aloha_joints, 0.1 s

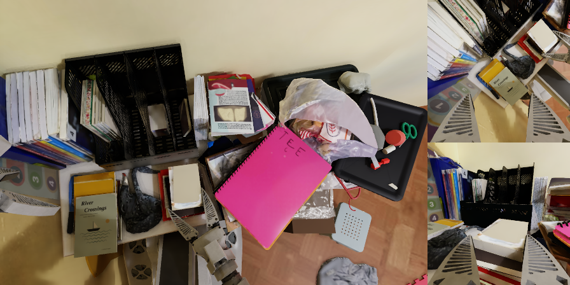R joints -64 -64 -90 -113 17 36 -50, 348 -48 59, 86 49 -15, 49 -87 0, 108. L joints -99 -16 -167 -125 -134 17 -49, 365 264 303, 2 -7 -100, -62 -79 4, 119. Camera 298 -104 832, 30 -5 -95, -4 -100 3
[-1.729, -0.285, -2.907, -2.185, -2.331, 0.295, -0.852, 0.99, -1.112, -1.116, -1.571, -1.972, 0.298, 0.621, -0.866, 0.90]

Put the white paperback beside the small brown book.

[-1.729, -0.285, -2.907, -2.185, -2.331, 0.295, -0.852, 0.99, -1.109, -1.147, -1.569, -2.028, 0.297, 0.596, -0.871, 0.56]
